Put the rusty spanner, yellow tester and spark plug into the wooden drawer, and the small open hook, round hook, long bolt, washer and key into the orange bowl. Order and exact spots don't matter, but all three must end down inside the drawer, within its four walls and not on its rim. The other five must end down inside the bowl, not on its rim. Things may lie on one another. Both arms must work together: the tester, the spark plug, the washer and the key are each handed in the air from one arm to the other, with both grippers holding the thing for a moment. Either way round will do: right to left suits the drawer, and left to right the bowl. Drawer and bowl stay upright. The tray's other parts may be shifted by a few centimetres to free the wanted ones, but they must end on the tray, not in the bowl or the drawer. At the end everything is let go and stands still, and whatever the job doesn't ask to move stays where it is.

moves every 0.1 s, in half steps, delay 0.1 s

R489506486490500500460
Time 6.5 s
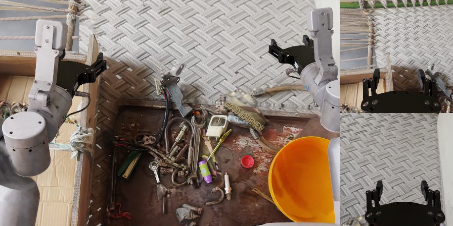C572 R574710362489556582599499514070e585676228 L460679338512555583599501485070e434674214

R479512471482502501460
R464512460474502501470
R458520448466502502489
R471506471480500503500
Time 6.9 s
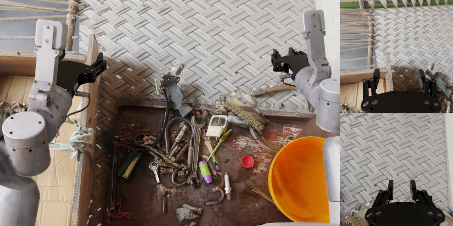C572 R571713356490566574599501513030e583676228 L460679338512555583599501485070e434674214

R469504473480502503500
R464516454470504501500
R469506471482500503500e493498512
R471508471480500503500e581482528
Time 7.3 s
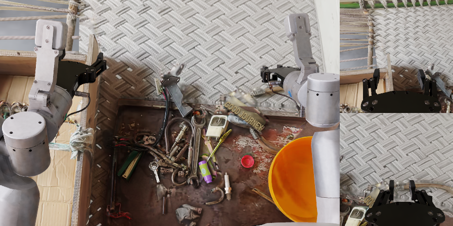C572 R563717346490581558599505510028e579676231 L460679338512555583599501485070e434674214

R470518453468504499500
R478520455472502495500e588472542
R473528439464504496500e562474543
R469534429458508496500e526482539
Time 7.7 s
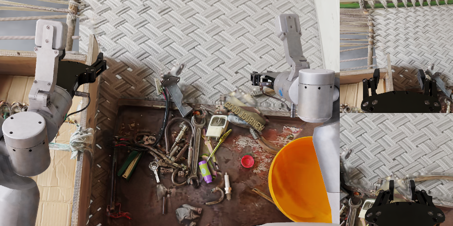C572 R558718343488585552599509508028e587674235 L460679338512555583599501485070e434674214

R462534426458512498500e481494529
R457532430462516498500
R451528442470520501500
R450526450476522505500e624424586
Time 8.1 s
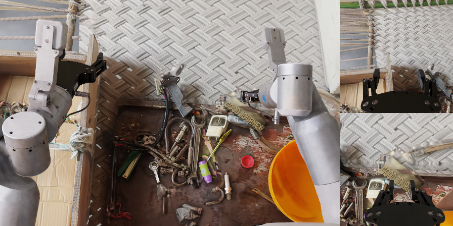C572 R550724329492596527599509495028e587671241 L460679338512555583599501485070e434674214

R478528453478524495500e643400609
R502530454477532487500e597406600
R504532460481534487500e537436568
R487522469488528493500
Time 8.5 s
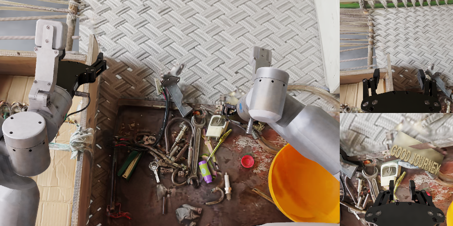C572 R542731318495599512596508472028e602660254 L460679338512555583599501485070e434674214

R487512483494516496500
R485512483494514498500
R483514479492518500500
R485514479494516498500
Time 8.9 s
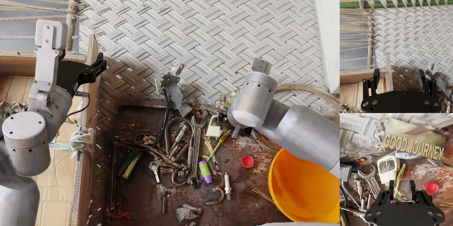C572 R539734313498600506590504458028e602656259 L460679338512555583599501485070e434674214

R487510485496512498500
R491506488496508498500
R492504490496506500500
R492506492496508500500
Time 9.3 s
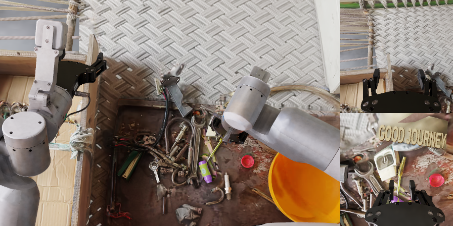C572 R537736310499600503586502450028e601655261 L460679338512555583599501485070e434674214

R492506490496508500500
R491506488496508498500
R492506490498508498500
R494502494
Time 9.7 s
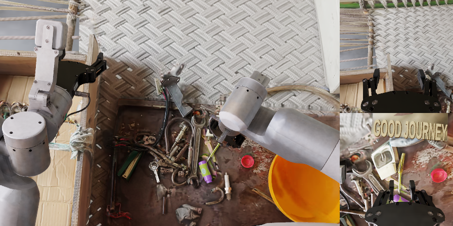C572 R535737308500600500583500444028e599655262 L460679338512555583599501485070e434674214

R498502498
hold
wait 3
R498502496500498500490
R496506494498498500490
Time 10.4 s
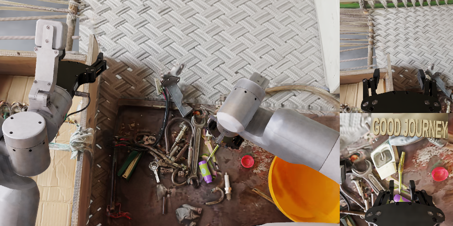C572 R535738307500600500583500444026e599655262 L460679338512555583599501485070e434674214

R494510492498500500494
R494512490
R496510492
R496512494
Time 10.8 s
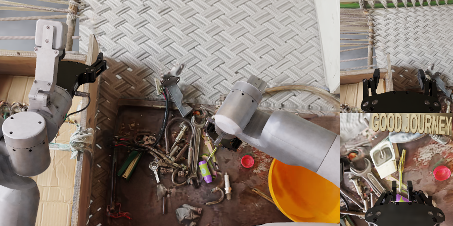C572 R534739306500600499583500444018e598656262 L460679338512555583599501485070e434674214

R496514494
R498512494
R500512496
R500514498
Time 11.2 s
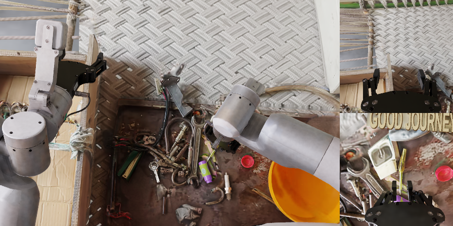C572 R533741305500600499583500444018e597656262 L460679338512555583599501485070e434674214

R500512498
R500512498
R500514500
R500512498
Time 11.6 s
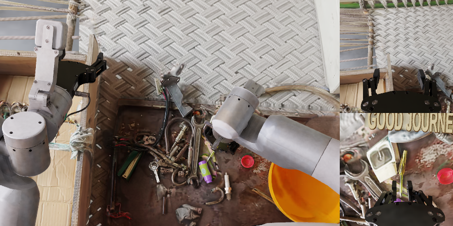C572 R533744305500600500583500444018e597657261 L460679338512555583599501485070e434674214

R500512498
R500514498
R500514498
R500512498
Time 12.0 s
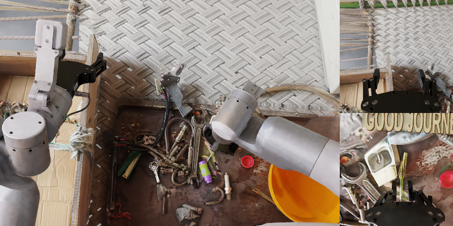C572 R533746305500600499583500444018e596658261 L460679338512555583599501485070e434674214

R500510498
R500510498
R500508500
R500506500
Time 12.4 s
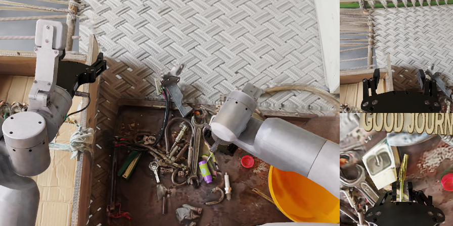C572 R533748305500600499583500444018e595658261 L460679338512555583599501485070e434674214

R500500500
hold
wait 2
R500502500500500500483 L500500500500500500463
R500502500500500500483 L500500500500500500463
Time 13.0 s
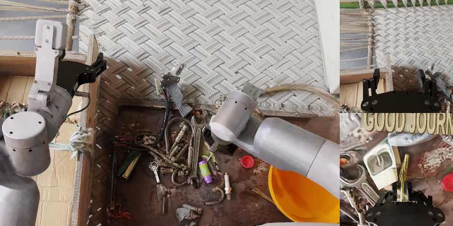C572 R533748306500600499583500444013e595658261 L460679338512555583599501485064e434674214

R500504500500500500492 L500500500500500500474
R500504500 L500500500500500500493
Le482492501
Le478492503
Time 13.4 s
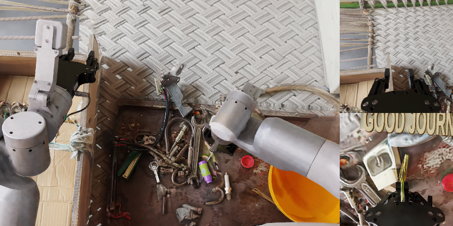C572 R533748306500600499583500444005e595658261 L460679338512555583599501485033e434674214

R504484500 L510504494494502498500
R510464500 L522508489488504493500
R506442498502498504496 L537508482481506485500
R498430498502496508496 L545508478475506481500
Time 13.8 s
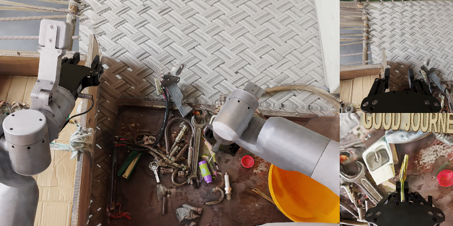C572 R534745305500600499583499444005e596657261 L463681336515559580599497483033e433674215

R498448498502498506496 L533504486483504485500e463484530
R488458503507490516496 L533510482479508489500e446474537
R476458499509482528496 L545516476471510483500
R476454499509480532496 L547514476471508481500
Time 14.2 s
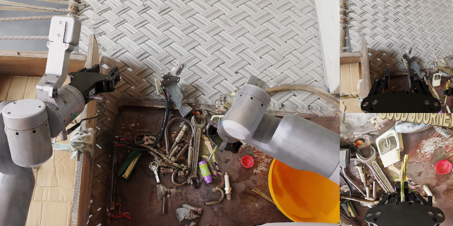C572 R531733304490599502586510450005e604655259 L474683331529570566596479480033e428671222

R478456497509480532496 L549514476471508481500e484486541
R478456499511480531496 L551516476469510481500e476480541
R478456499511480531496 L547518478471510481500
R476456497509480532496e528502467 L549520478471508481500
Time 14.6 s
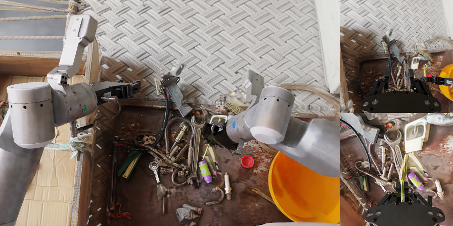C572 R525724304466594506588534466005e613652255 L485687324545577546589459480033e424668230

R476456497509480530496e520508465 L551522474469508479500e466470536
R474458495509482532496 L549522476469508479500e462464538
R476458495509480532496 L541528476469510483500
R478458493509480530496 L547528476469510481500
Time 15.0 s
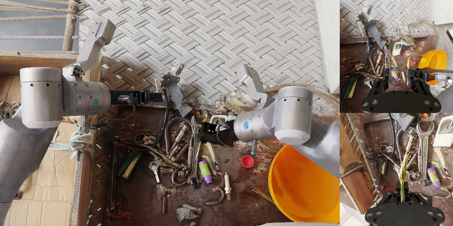C572 R520716303446584506582554480005e617652250 L495691319558577527581444486033e420664236

R476458495509480530496e505508478 L549526476469508479500e494482532
R482468497509484526496e499514480 L551528478473508481500e494482532
R484476497505490520496 L539530482477508487500
R492488498502494510496 L528518489486504491500
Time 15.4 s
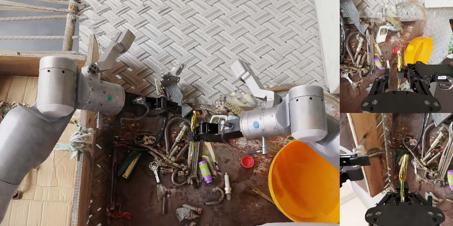C572 R514707301428569502569572497005e619653246 L506697313571570505570429495033e420661243

R498496502 L526516495494502494500
L526520497e497488516
L526520495496502496500e491484518
L512518499
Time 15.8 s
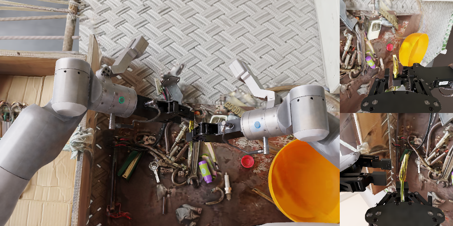C572 R513706301426567501567574499005e619653246 L513701311574567500567426498033e421661246

L510510500
L512508499
Re494510492 L512510499e493488512
Re494510490 L512510497e491484514
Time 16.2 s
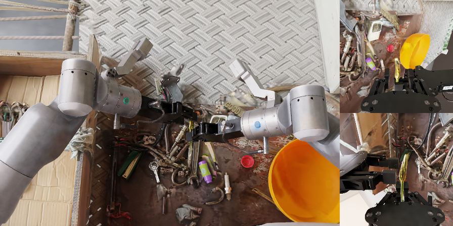C572 R513706301426567501567574499005e619654246 L515703311575567499567425498033e422661247

L504512502
L508510502
L508506500
L506502500e494492508
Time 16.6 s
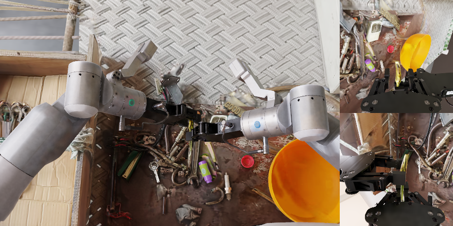C572 R513706301426567501567574499005e618655245 L516705311574567499567426498033e421659249

Le494490508
L496502502
hold
hold
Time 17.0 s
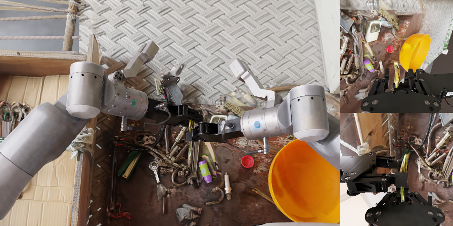C572 R513706301426567501567574499005e618655245 L517705311574567499567426498033e420659249

hold
L498504496498500500467
L496506492498500500467
L498504494500500500479
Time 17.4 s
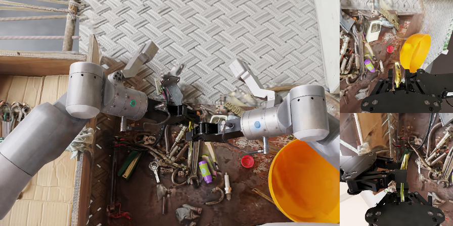C572 R513706301426567501567574499005e618655245 L517706311574567499567426499021e420658249

L500502496500500500490
L500502498500500500490
L500502498500500500490
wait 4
R502500502500500500523
R502500502500500500523
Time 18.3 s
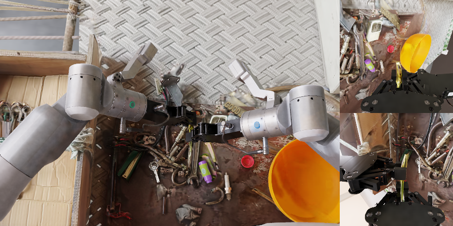C572 R513706301426567501567574499005e618655245 L516706311575567499567425499010e420659249

R500498502500500500518
hold
hold
hold
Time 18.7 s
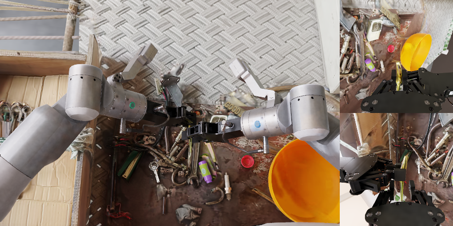C572 R513706302426567501567574499027e618655245 L516706310574567499567426499010e420659249

hold
R510490498 L498496500
R522480497 L496494500
R532476499500502498500 L476474509500490504490
R534478496500504496500 L459454516500480506490
R532480497 L453450518502478506490
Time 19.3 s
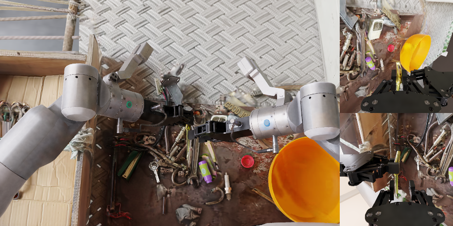C572 R518702301426568502568574498027e621652244 L514703311573568502568427503010e417657247

R524496491498506494500 L445466515502480506490
R515512485496510490500 L435476517502478506490
R509518480494510490500e499512480 L429480519502476508490
R503514484496506494500e495514484 L456488510502484504490
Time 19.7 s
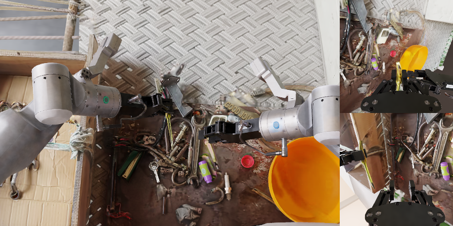C572 R522702300430572505571570492027e625650241 L502696315569571515570429512010e409651243

R499510486496506494500 L456496510500486504490
R503516484496510490500 L441500515500482506490
R501520480494510490500 L425500520502478506490e478488463
R503518482494506492500 L447500513500484504490e489498469
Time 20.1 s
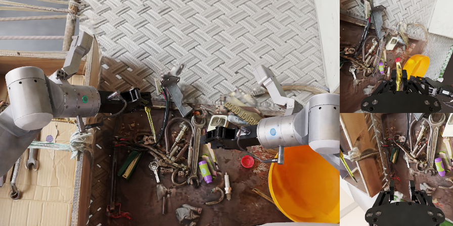C572 R523705298435576507575565485027e624652239 L491694318564573524570432520010e403647238

R501516484496506492500e491516484 L448504510498482504490
R501518482496510490500e489522478 L439500515500480504490
R501520478494512492500 L427500517502478506490
R501514484496508494500 L447500513502484504490e493496474
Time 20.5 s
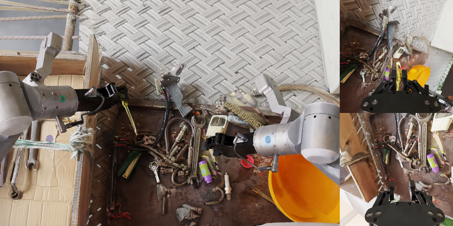C572 R525708296441580508577560479027e623654237 L480694320559575531570434528010e400645233

R503516486496506492500 L447502513500484506490e497502476
R503518482496508490500 L441502515500480504490
R501520480494510490500 L429500517500478506490
R499516482496506494500e489514488 L446502511500484504490
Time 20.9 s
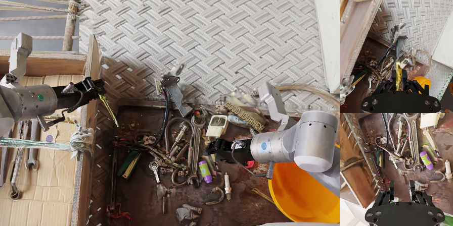C572 R526712293447584510579553470027e622656235 L466694324550577540567436538010e398643227

R499516484496506492500e489514488 L447500513500484504490e501508478
R503518482494510490500 L435500517500480506490e505514476
R501518482496510490500 L431502517502476504490
R499516484496508494500 L448504510500482504490
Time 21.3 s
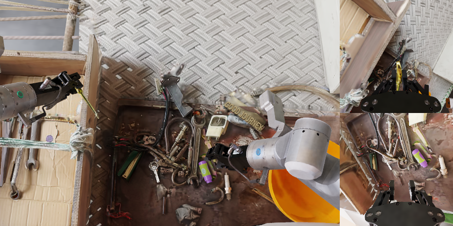C572 R527715290454588510580547463027e620658234 L454694327541578547564439546010e397642223

R499516482496508494500 L446504511500484504490
R503520482496508490500 L435500517500480506490e511522483
R501520478494508490500 L425500520500478506490e517532483
R499514484496508494500e498498510 L453500514502484500490
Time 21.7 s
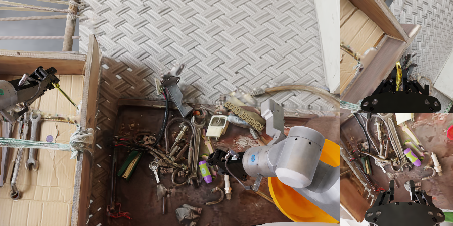C572 R528719288460591511580540456027e619659233 L441694330531580552560441554010e397643221

R499516484496508492500e501496512 L449504512500482504490
R505518486495508488500 L437504515500478506490e516524493
R503520484493510488500 L427504517500478506490e522532495
R501514488496506494500 L457504512500484500490
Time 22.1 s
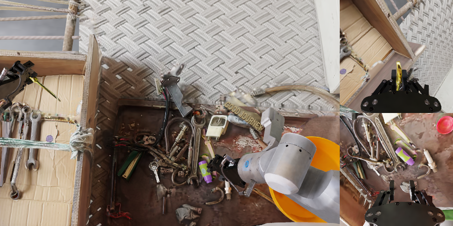C572 R529722285468594510579533449027e618660234 L429694333521580556555443561010e399646219

R501518486496508492500e497498514 L456514510496484500490
R507526482493514486500e493498518 L443524513494478504490
R505522484495510488500 L453520512494482504490e519524513
R503522484495510488500 L466536508488484501490e525530523
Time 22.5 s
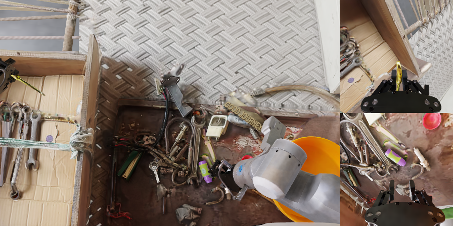C572 R531726282475596509577525441027e616660237 L418698335512583555548447570010e402650221

R507528480493514486500 L468552509484480499490
R501522482494510490500e493494526 L478540507488486501490
R501520482494508490500e498488534 L494544502486490499490
R508520492495510488500 L498562498480488497490
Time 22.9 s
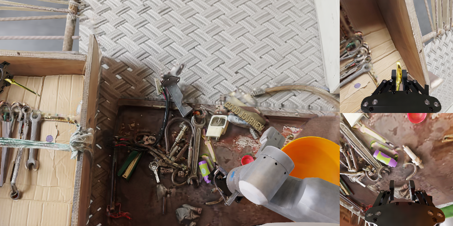C572 R532731278484599506573516433027e614661239 L413707336505588547540455580010e406654226

R505522486495512488500 L502566498480488497490
R503522484495510488500 L506564500480490497490
R503520486496508490500e490488539 L508564498480492497490
R504516492496508492500 L510556500482494497490
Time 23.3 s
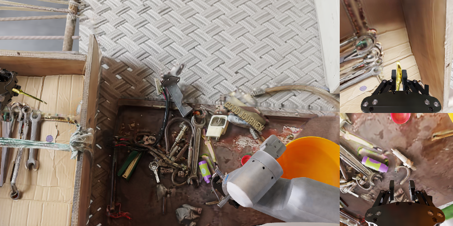C572 R533735276492600504568508427027e612661243 L413719334504594535534466588010e409657232

R504514496498506492500 L508544500486494497490
R500510494498504494500 L506528502490496498490
R500506494 L504524500492498498490
R500504496498502498500 L504522500494498498490e501494518
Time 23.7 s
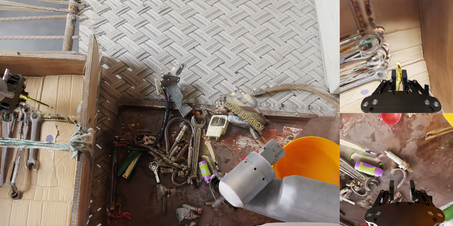C572 R534738275497600501565503424027e610659248 L414729334504597524530476592010e414658239

R502506494e499488522 L504522500494496498490e501492516
R500504496500502498500e499486524 L500516500494496500490
R504504502 L502514502
R502504500500500498500 L504514500496498498490
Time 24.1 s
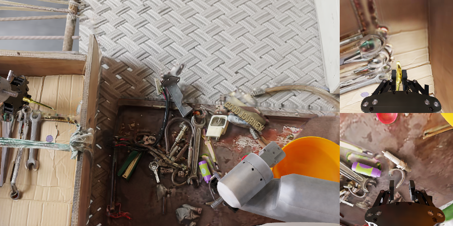C572 R534738274498600500563501423027e610658251 L414733333504598520528479594010e414658241

R500504496 L502516500494498498490
R500504496498502498500 L504514502
R500502496e497494514 L504508502
R498500496e497492514
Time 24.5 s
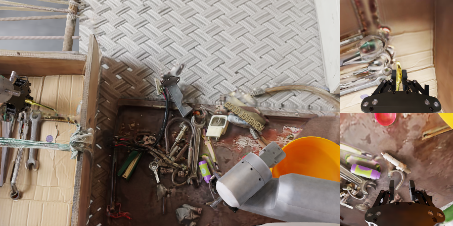C572 R534739274500600500562500422027e609657251 L415736333505598517527482595010e416658244

hold
hold
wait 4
R498504498500502500492 L500500500498500500514
R498510496500504500492 L500500500498500500514
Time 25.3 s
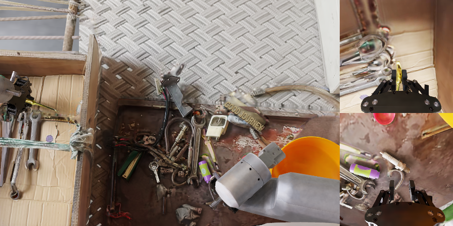C572 R534739274500600500562500422026e609657253 L415736333505598517527482595011e416658244

R500514494500504498495 L500500500500500500512
R502516492500506498500
R500514494
R502514496
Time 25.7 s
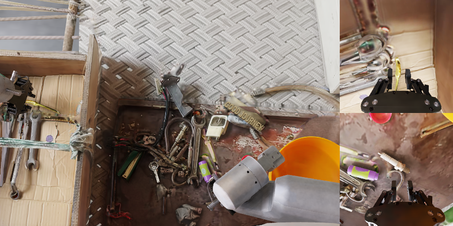C572 R534741273500600500559500420020e608658252 L415736333505598517527483595023e416658244

R500514498
R502514498
R502514498
R502516498
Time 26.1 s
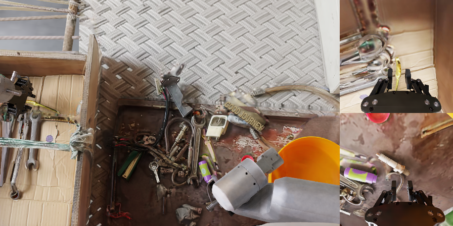C572 R534744273500600500559500419020e608659251 L415736333505598517527483595023e416658244

R500516498 Le492492502
R502516498 Le492492502
R502516498
R502512496
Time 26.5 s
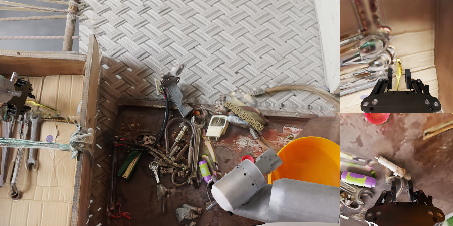C572 R534746273500600500559500419020e607659251 L415736333505599517527483595023e415657244

R500510496
R500510498
R502510498
R502508498
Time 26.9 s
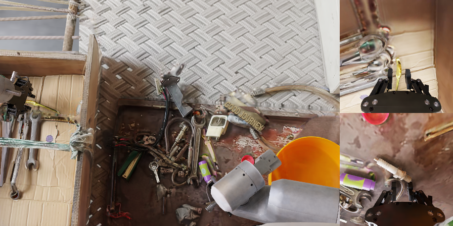C572 R534748273500600500559500419019e607660250 L415736333505598517527483595023e415657244

R502506498
R500500500
hold
hold
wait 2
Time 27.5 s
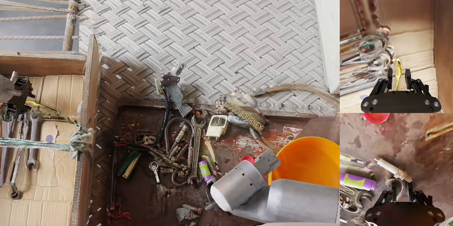C572 R533748273500600500559500419019e606660251 L415736333505598517527483595023e415657244

R502502500500500500481
R502502500500500500481
R500500500500500500491
R500500500500500500492
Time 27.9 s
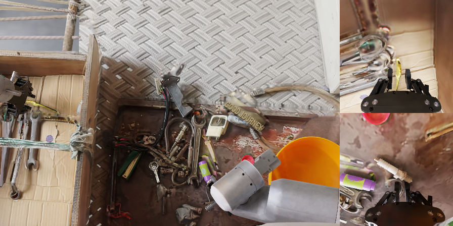C572 R533748273500600500559500419009e607659251 L415736333505598517527483595023e414657243

R500500500500500500492
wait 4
R500476500504490502492 L510476502508506502500
R500452500506482504492 L520452501516510501500
R512426505508472506492 L530428499524516503500
R522412509510464508492 L536414496530520505500
R539410514512462509492 L540408494532522504500
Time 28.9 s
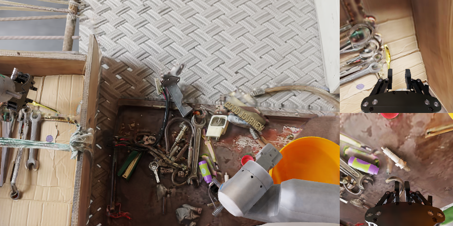C572 R533740272497600503569504427009e611656252 L419726334505596527534472590023e411656237

R551414516512464507492 L540412492530522505500
R565430521512466507492 L544422492526522503500
R569442527512464509492 L548430490524524503500
R577464526510470506492 L547446488518524501500
